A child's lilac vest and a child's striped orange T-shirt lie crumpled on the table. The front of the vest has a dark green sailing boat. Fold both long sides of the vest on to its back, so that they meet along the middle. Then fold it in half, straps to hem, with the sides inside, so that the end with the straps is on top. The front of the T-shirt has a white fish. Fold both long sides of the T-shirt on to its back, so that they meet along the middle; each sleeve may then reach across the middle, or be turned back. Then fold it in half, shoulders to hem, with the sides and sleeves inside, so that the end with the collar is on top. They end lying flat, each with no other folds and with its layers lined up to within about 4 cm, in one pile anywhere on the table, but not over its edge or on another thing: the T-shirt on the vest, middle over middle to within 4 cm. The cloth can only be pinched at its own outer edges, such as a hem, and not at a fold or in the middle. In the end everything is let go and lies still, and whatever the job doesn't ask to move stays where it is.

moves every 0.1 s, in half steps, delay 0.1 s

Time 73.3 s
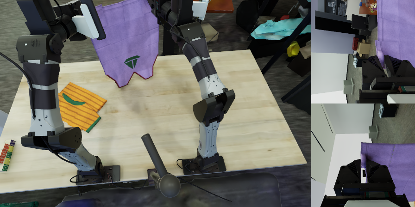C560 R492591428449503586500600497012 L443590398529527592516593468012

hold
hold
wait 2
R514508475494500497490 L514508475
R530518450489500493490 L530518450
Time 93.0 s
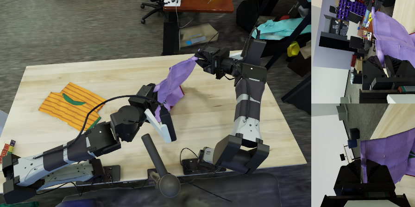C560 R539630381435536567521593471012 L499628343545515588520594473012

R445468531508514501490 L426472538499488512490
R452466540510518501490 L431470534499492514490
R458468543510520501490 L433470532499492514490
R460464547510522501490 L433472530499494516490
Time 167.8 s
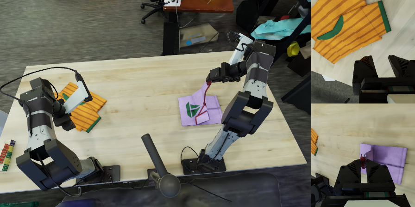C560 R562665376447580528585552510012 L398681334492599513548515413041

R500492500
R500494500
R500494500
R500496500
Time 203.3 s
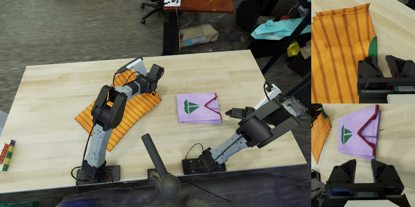C560 R586692344439567541576565507039 L480706408474571566585484550028

R454480544513494487500 L507476485500500500511
R450484546513496489500 L513452471500500500511
R437484551513494487500 L518430457500500500506
R452482548513496489500 L515424465
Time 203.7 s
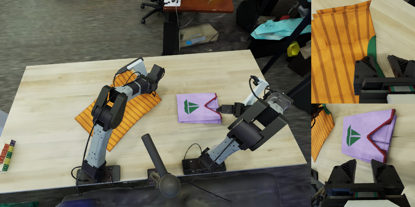C560 R575691348439570538578561514039 L480707405474572564585486550039

R455480550515498489505 L503422464502508498500
R451484554515498489505 L489434461498516502500
R437484557515494487500 L482448448494524503500
R450482550515496489500 L490466457492522503500
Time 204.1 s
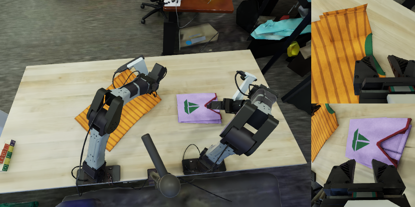C560 R567690352441572537580557519043 L482698401476571566586485548039

R455482552517498489500 L494474457490526503500
R451486556515498489500 L498476456488530503500
R439486561517494487500 L493476445486534505500
R455486554515496487500 L495474459490528503500
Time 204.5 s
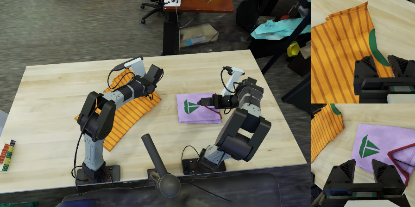C560 R553688357440573535580553527043 L480694393481575564592490538039

R461488555515500485500 L495474459490528503500
R457488558517500483500 L492480453488530503500
R442488563519496484500 L485484442484534505500
R457486556519498486500 L488484455488528503500
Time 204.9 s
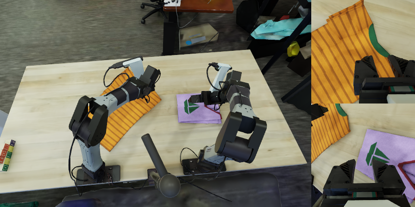C560 R545688361441574533581550531043 L480691388487577563596493528039

R460486563519500486505 L490482457488528503500
R456486566519498486505 L490488451488530503500
R441484573521494484500 L487492441484534505500
R456482568521496488500 L488492451488528503500
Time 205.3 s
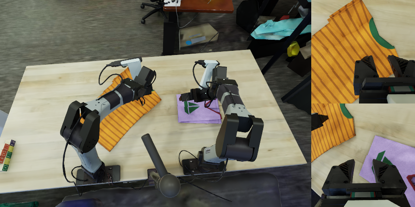C560 R533689365443577530581545538047 L478689381494580559599497515039

R457480579523500488500 L492490453488528501500
R450476586527498486500 L492494449488530503500
R436474593529496486500 L489496439486534503500
R447472582527496490500 L490496451488528503500
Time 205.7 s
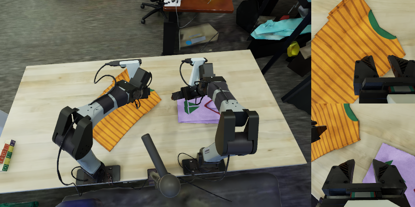C560 R523691369446580527581540544047 L476688375499583555600499503039

R451472584527498490500 L490496451488530501500
R444472588527498490500 L490500449488532503500
R430472594529496488500 L487504439484534503500
R439472581529496492500 L492500449488528501500
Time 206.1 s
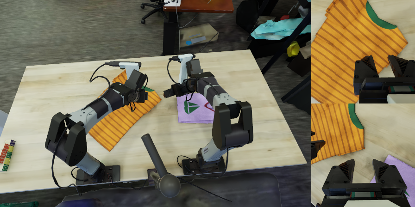C560 R514692374449582526580534550047 L474687369503586550600501491039

R441472581529498494500 L494502449488528501500
R438474585527498492500 L493506445488532503500
R424474594529494492500 L489510437484534503500
R433470582529494494500 L490504449488528501500
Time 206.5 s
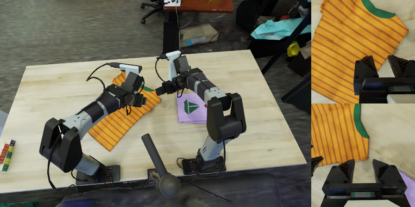C560 R504693380452583526579528555047 L473688362507589545598503479039

R435472579528496496500 L492506449488528501500
R433474580527496494500 L493510443488532501500
R416476589529494494500 L490514435484534503500
R429476574524494496500 L493510447488528501500
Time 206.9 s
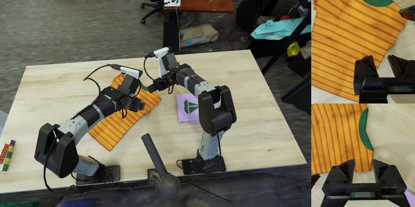C560 R496694385454584527577523560047 L471688357510591540595504469039

R432480568524494496500 L493510447488528499500
R431480572525494494500 L491516443486530499500
R419484581525492494500 L490518435484534501500
R430484564522492496500 L495514447488528499500
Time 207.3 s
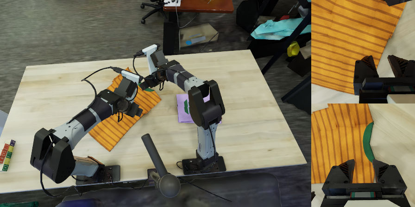C560 R484695392455585528574517566047 L469690350512594533590504456039

R433488558521492494500 L495516447488530499500
R433490560521492492500 L493520443486530499500
R422488570523490492500 L491522441486532501500
R431490558521492494500 L495518447486528499500
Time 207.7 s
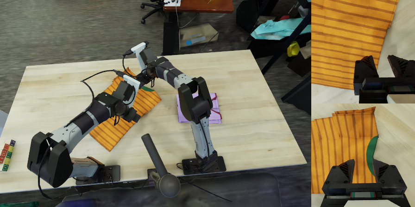C560 R474697398457586529570511570047 L467693344513596526584504445039

R450502544518494496500 L498524458490522497500
R466508539516496497500 L501528466492518495500
R470510542516498499500 L502532472494514495500
R468506543518498502500 L506526482497510494500
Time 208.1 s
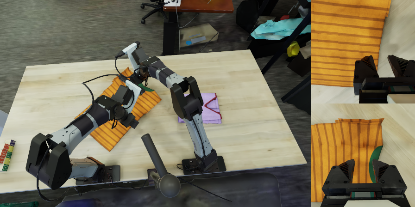C560 R468701401459587528567508573047 L465697338512597520578503438039

R466498541518498502500 L509518491501508492500
R464490541520498504500 L511516493501508492500
R462486545522498506500 L511516491499508492500
R466486543520498506500 L511516491499508492500
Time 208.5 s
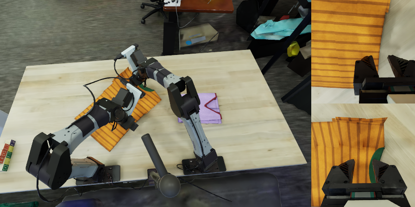C560 R466706401461588527567507574047 L465700337512598519577503436039

R464488545522500506500 L511518489499508492500
R464484547522500506500 L509518489499506492500
R466480543522500506500 L509512491499506492500
R468474543521500508500 L511506493499506492500
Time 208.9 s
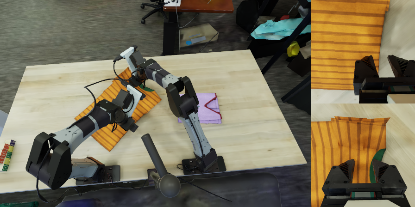C560 R465708401462589527566506575047 L465702336512598518576503435039

R472472544521500508500 L510502495499506492500
R472470544521500508500 L511504493499504492500
R472472542519500508500 L511504493499504492500
R475474538517500508500 L509502493499504494500
